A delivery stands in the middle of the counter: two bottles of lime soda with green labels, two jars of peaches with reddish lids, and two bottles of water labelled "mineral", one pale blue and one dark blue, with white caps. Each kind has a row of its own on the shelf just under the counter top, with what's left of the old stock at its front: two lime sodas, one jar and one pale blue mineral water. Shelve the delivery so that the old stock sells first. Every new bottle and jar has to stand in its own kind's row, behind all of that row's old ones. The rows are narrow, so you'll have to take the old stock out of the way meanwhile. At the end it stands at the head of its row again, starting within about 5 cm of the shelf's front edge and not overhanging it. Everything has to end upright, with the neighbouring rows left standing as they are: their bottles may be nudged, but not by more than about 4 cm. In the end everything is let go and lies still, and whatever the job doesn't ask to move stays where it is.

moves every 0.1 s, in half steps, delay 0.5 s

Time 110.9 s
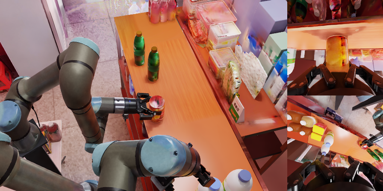C554 R535689323537587531437498578088 L518772427596523513486500599073

L416432487
L409432487498504499490
L403434485
L403434485500504497490
L419444486
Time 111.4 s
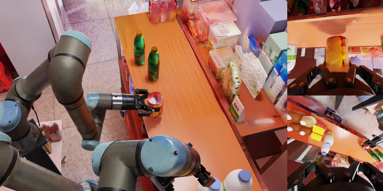C554 R535689323537587531437498578088 L514762427596523513486500599073

L433452491
L465472494
L485488497
L501498498
hold
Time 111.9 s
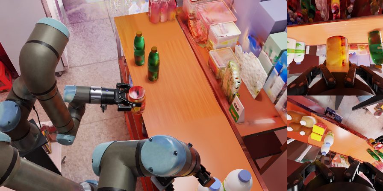C554 R535689323537587531437498578088 L493748424597523511489500599073

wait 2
L501504498
L503518495
L509540491500502500490
L511560488500504500490
L509578484
L503594485500504500490
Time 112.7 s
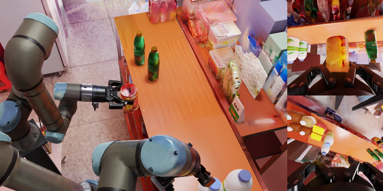C554 R535689323537587531437498578088 L486743423597523510489500599073

L496606485500504503490
L485612487500506503490
L474612489
L466610488500506500490
L460600494
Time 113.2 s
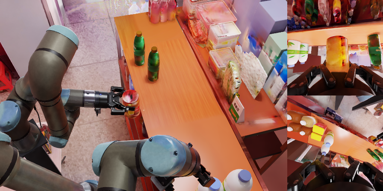C554 R535689323537587531437498578088 L488755421597522509491500600073

L456588496
L457574499500502500490
L464556499
L476534500
L490514500
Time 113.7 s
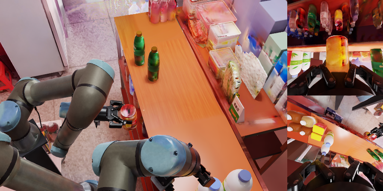C554 R535689323537587531437498578088 L483779418597523505495500600073

L497504500
hold
hold
hold
L504510501
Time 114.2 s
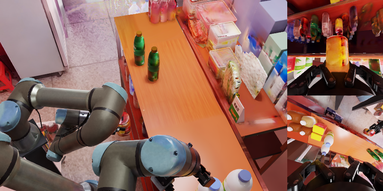C554 R535689323537587531437498578088 L476792417597522504496500600073

L516532502
L535566503
L552598503502496501490
L565622505502494501490
L574640506500492500490
L580650508500494500490
L583656510500492500490
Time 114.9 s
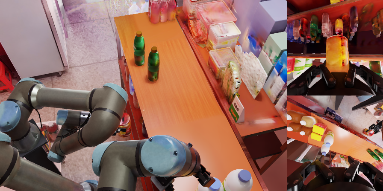C554 R535689323537587531437498578088 L477796417597522504496501600073

L581652514500492500490
L577646516500492500490
L572632517500492500490
L562614517502494501490
L548594515500494500490
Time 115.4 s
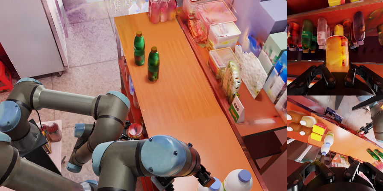C554 R535689323537587531437498578088 L493825419597522508492500600073

L535572513
L523544506
L509518504
L502504501
hold
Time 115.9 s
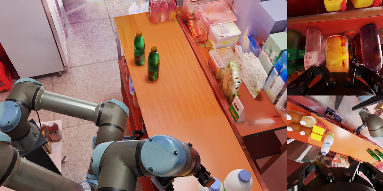C554 R535689323537587531437498578088 L510855422597522513486500599073

hold
hold
L503502502500494500490
L506504502500490500490
L508506503499488502490
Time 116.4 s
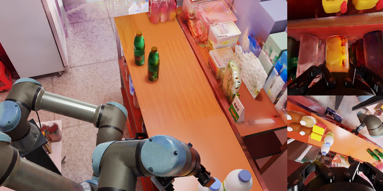C554 R535689323537587531437498578088 L514863423596522515485500599073

L508506503499490502490
L506504502500492500490
L506500499
L503504500
L501506498
L501506498
L500506500500498500490
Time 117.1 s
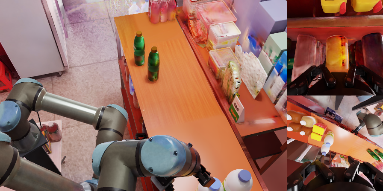C554 R535689323537587531437498578088 L515864424595523521478500598073

L502506501
L502506501
L501506498
L500506500500498500490
L500506500
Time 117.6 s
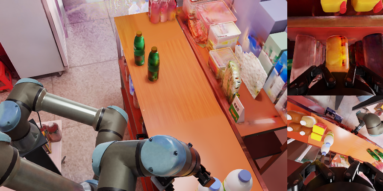C554 R535689323537587531437498578088 L515865424595522523477500597073

L501506498
L501506498
L501504498
hold
hold
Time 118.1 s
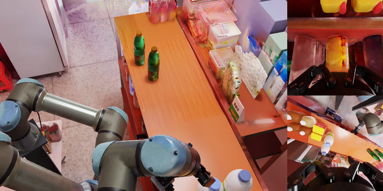C554 R535689323537587531437498578088 L516866424595522524476500597073

hold
L500502500499498502515
L500500500500498503515
L482488487500500503515
L467472474500500500511
L444452455
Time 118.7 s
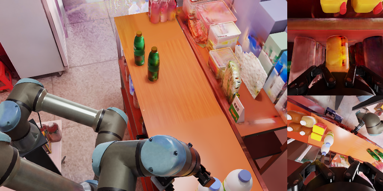C554 R535689323537587531437498578088 L516867424595522524475500597073

L434442448
L435444449
L447454457
L473474476
L488488489
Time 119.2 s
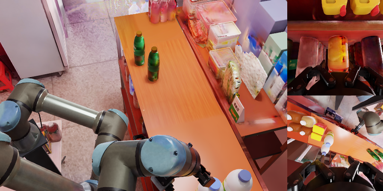C554 R535689323537587531437498578088 L512864421594523525475500597087

hold
hold
hold
L514524449500512500500
L532582334500538500500
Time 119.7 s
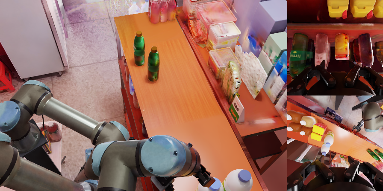C554 R535689323537587531437498578088 L500855412594523525475500597087

L534632232500562500500
L517598301500546500500
L498564368502532501500
L495526452502512501500
L496520460500510500500
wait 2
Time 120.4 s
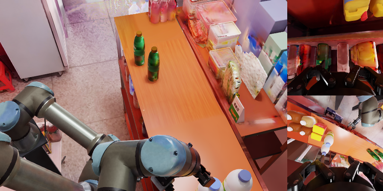C554 R535689323537587531437498578088 L505869382597523502498501600087

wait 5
L523486499
L547470496
L571454494
L575452492
L576450493
L575450492
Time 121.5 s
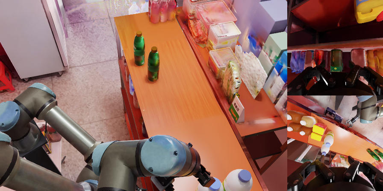C554 R535689323537587531437498578088 L505874370597523492508501600087

L566454493
L558460495
L535476496
L517488497
L502496497
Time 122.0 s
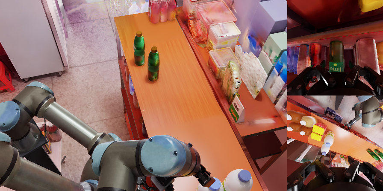C554 R535689323537587531437498578088 L519865369597523492508501600087

L501498498
hold
hold
L501498498500500500460
L501498498500500500460
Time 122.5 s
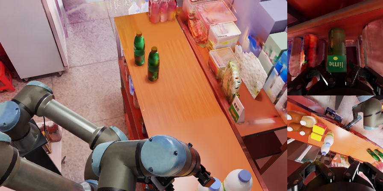C554 R535689323537587531437498578088 L528860369597523492508501600087

L500498500500500500460
L500498500500500500460
L496468502500500500460
L492436504500500500460
L464416516501500498460
L440422526501502498490
L415430537
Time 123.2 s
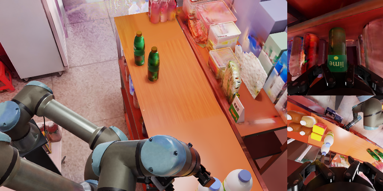C554 R535689323537587531437498578088 L528859368597523492508501600064

L412430538500504500490
L409428541500504500490
L413424539498506499490
L426412538
L436402535
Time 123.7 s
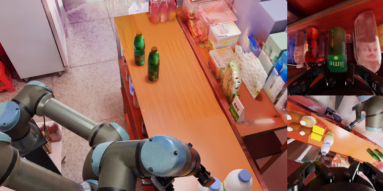C554 R535689323537587531437498578088 L520846372597523492508500600064

L460386528
L475382524
L493376520500498500490
L496376519
L498376516500496500490
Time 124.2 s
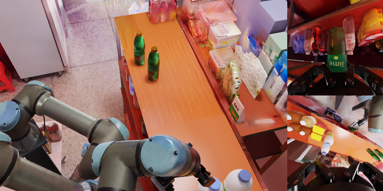C554 R535689323537587531437498578088 L501829381597523489512500599064

L497376518
L498376516500496500490
L500376517
L500376517500496500490
L499376519
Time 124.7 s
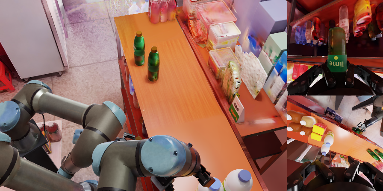C554 R535689323537587531437498578088 L497802386597523489511500599064

L506394516
L512414518498498499490
L512454511
L504480505
hold
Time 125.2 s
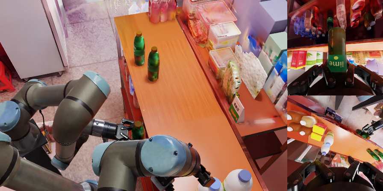C554 R535689323537587531437498578088 L497774389597524492508500600064

hold
L526482511500498500490
L553464523500496500490
L557468523
L541490515
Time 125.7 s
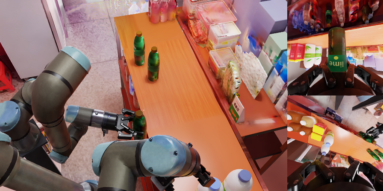C554 R535689323537587531437498578088 L498760392597523493507500600064

L530506509
L532504510
L532506510500498500490
L532506510
L532506510
L527504510
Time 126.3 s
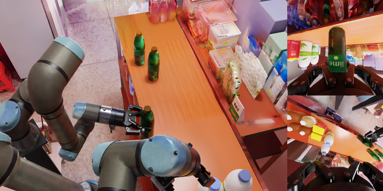C554 R535689323537587531437498578088 L507756395597523495505500600064

L524506507
L521510508
L521510508500498500490
L520508507
L518508506
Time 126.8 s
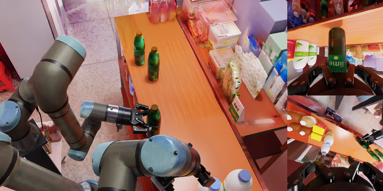C554 R535689323537587531437498578088 L514757397597523495505500600064

L518508506
L517508504
L514504505
L512504504
L509504504
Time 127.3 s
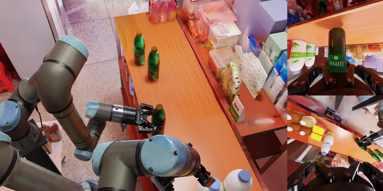C554 R535689323537587531437498578088 L519758399597523496504500600064

L506508502500498500490
L503510502
L502510501
L502508501
L502506501
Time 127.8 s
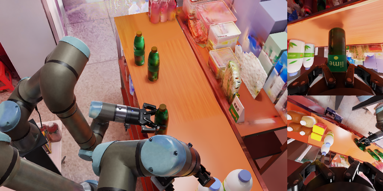C554 R535689323537587531437498578088 L522759400597523496504500600064

L502506501
L502506501
L502506501
L502506501
L502506501
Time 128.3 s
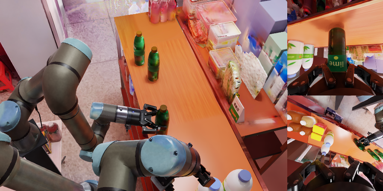C554 R535689323537587531437498578088 L523761400597523497503500600064

L500506500
L502504501
L502506501
L502506501
L500506500
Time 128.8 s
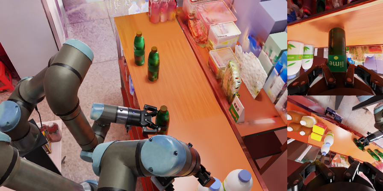C554 R535689323537587531437498578088 L523763400597523497503500600064

L500504500
hold
hold
hold
hold
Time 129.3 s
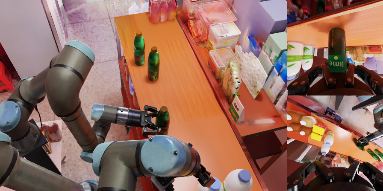C554 R535689323537587531437498578088 L523764400597523497503500600064

L500502500500500500524
L500500500500500500524
L474484501500500500524
L447466502500500500518
L434454502500500500506
L443458501
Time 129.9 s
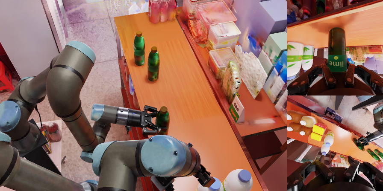C554 R535689323537587531437498578088 L523764400597523497503500600064

L467474501
L486488500
hold
hold
L496510499500502500500
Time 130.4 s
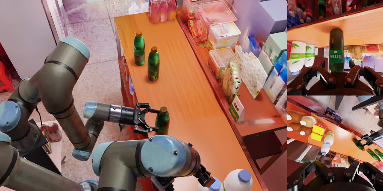C554 R535689323537587531437498578088 L515759400597523497503500600088

L487542501500506500500
L470586504500510500500
L450620508500512500500
L429636511500514500500
L415636513502514501500
L409622511502512501500
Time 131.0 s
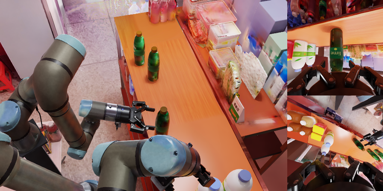C554 R535689323537587531437498578088 L512758400597523496504500600088

L417594510502510501500
L441558507500508500500
L472526505
L493506500
hold
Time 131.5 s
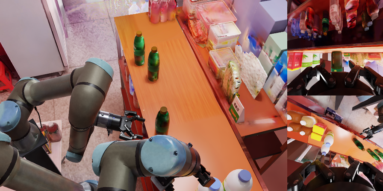C554 R535689323537587531437498578088 L498784402597523487513500599088

hold
hold
hold
L506512495
L521540481
